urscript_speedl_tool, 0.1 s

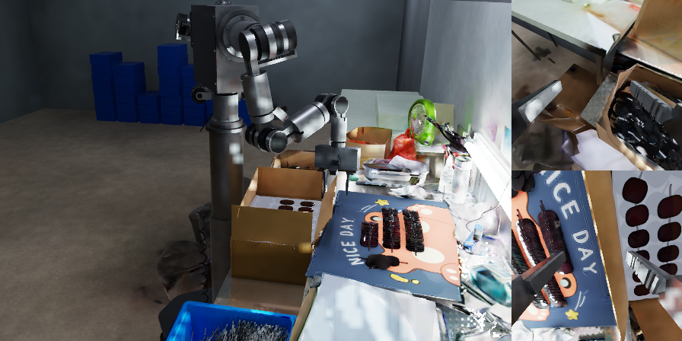R 276 626 1523, -1 99 -13, -90 5 43, 68. L 176 632 2468, 69 67 28, 36 3 -93, 78. Base. Camera 923, 0 34 94, 100 0 0

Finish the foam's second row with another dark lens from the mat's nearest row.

speedl(in_tool([-0.148, -0.180, 0.040, -0.08, -0.42, -0.70]), a=5) # right
rq_move(37) # right
speedl(in_tool([0.000, 0.000, 0.000, 0.00, 0.00, 0.00]), a=5) # left
rq_move(0) # left
set_base([0.000, 0.000, 0.00])
